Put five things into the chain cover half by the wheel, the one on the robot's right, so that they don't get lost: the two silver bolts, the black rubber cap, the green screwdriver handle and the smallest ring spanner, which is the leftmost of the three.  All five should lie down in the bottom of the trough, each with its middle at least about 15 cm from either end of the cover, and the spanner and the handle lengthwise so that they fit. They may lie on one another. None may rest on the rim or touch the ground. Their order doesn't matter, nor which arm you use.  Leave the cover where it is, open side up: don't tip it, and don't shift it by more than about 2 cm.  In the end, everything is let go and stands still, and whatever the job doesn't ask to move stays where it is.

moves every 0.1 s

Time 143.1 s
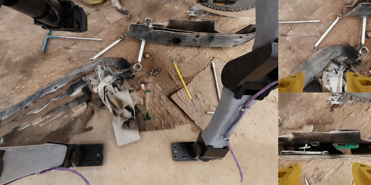C570 R568587376505583556600500491059 L452577334506585552600499491048

R499503501
R499504501
R499503501
R499503501
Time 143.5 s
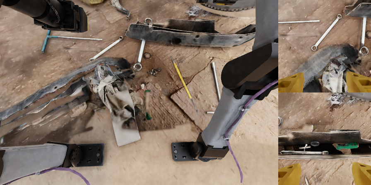C570 R568587376505583556600500491059 L452577334506585552600499491048

R499503501
R499503501
R499503501
R499503501
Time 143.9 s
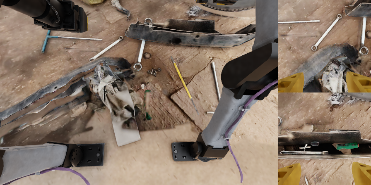C570 R568587376505583556600500491059 L452577334506585552600499491048

R499503501
R499503501
R500503501
R499503501
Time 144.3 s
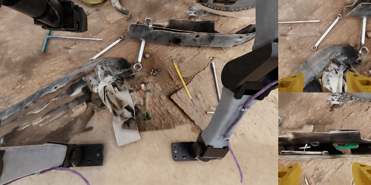C570 R568587376505583556600500491059 L452577334506585552600499491048

R499503501
R500503501
R499503501
R499503501
done
